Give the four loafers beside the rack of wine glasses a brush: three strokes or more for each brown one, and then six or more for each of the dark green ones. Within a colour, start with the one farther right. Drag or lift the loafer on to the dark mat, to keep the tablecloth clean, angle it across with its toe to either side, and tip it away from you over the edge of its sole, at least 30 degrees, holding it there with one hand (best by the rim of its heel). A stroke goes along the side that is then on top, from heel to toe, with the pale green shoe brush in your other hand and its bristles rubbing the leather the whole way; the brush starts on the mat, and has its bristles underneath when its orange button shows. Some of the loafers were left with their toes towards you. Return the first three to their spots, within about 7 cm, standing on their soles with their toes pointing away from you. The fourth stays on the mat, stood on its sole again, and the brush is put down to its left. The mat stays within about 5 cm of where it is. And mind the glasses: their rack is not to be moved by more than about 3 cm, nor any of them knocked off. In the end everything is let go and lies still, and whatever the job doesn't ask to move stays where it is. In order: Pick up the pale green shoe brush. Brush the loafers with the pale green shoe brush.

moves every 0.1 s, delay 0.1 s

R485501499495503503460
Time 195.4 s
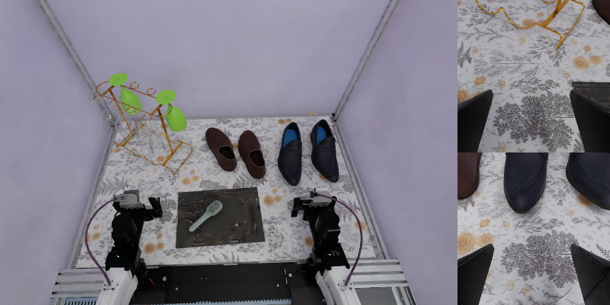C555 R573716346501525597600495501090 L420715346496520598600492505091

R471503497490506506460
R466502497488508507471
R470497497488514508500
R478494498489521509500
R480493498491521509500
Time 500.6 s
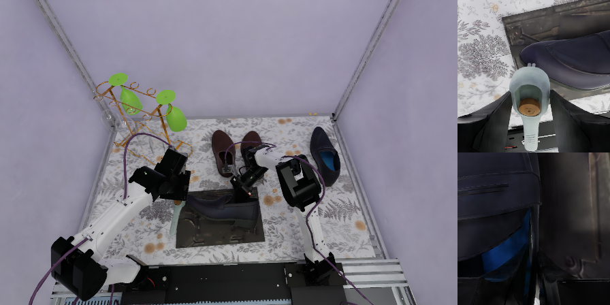C555 R504734345431554451515576563009 L454703343509590542599496486042

R512461496523511489492 L485500477480487504490
R515461497519518490492 L481509473478485505490
R512459500517523494492 L479513471477484506490
R505456502517525498492 L485508479483487504490
R500454502517526500492 L491502487489491503490
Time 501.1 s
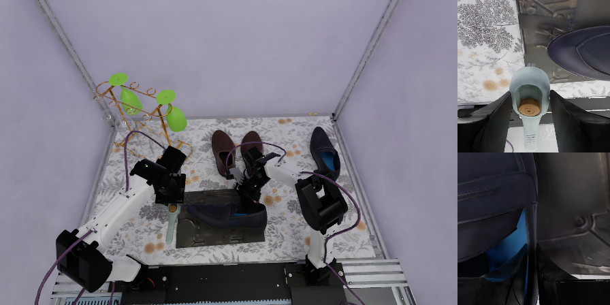C555 R514729340445581478535546582008 L450705335500598522600500500042

R494455501517525502492 L495498493494494501490
R489455501517524505493 L497498496496496501490
R484457500518523506493 L498498497496496501490
R481459500518522508493 L497498498497496501490
R478461503514518512493 L498498499497497501490
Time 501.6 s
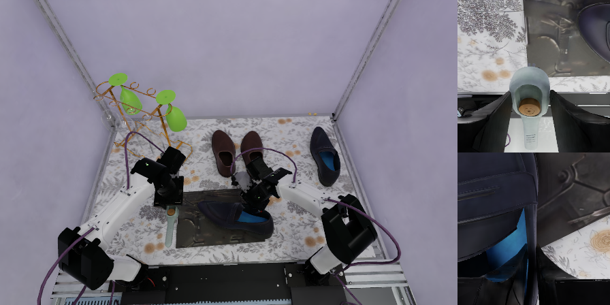C555 R521726336462592509557516581008 L449705333499598518600500503042

R477464505513517513493 L498499499498498501490
R476467507513517513493
R474468505513516513493
R472469503514516513493
R472469504514516513493
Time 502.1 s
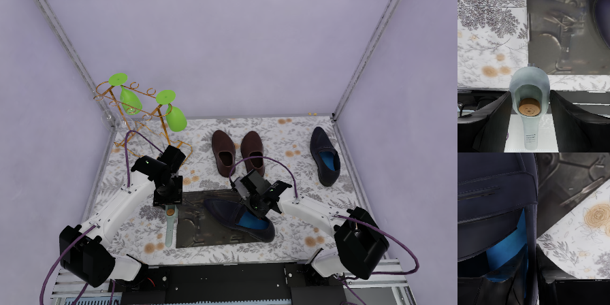C555 R523725333475593526566497575008 L448705333498599516600501506042

R473472505514517513493
R474474508511515515493
R475476511508514517493
R476477513506512519493
R476477514505511519493
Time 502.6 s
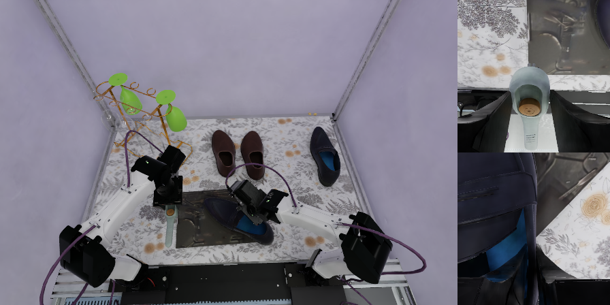C555 R522724331481592535570487571008 L448705333498599516600501506042

R476477514505510519493
R476477514506509519493
R476477514506509518493
R477479513506507517493
R480483508503504514493
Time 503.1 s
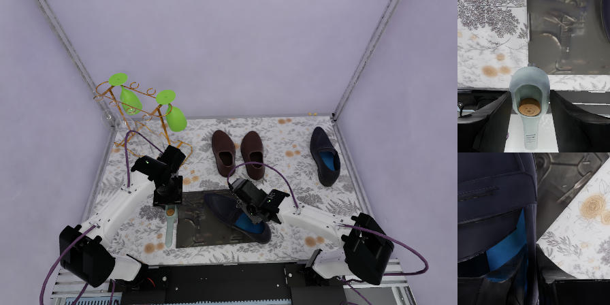C555 R520722333477589540575490565008 L448705333498599516600501506042

R484488504501501510493
R489494501499499506493
R492496499498498504493
R495497500499498502493
R496497501
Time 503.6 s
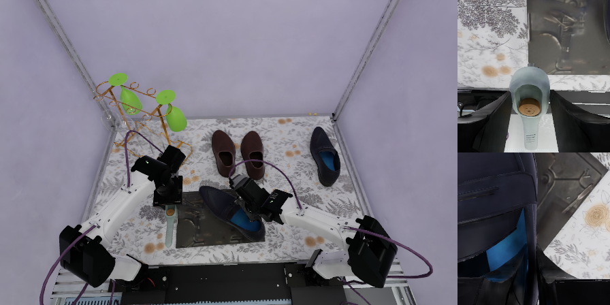C555 R516719334471586541577496563008 L448705333498599516600501506042

R497497501
hold
hold
R501502500
R502502499
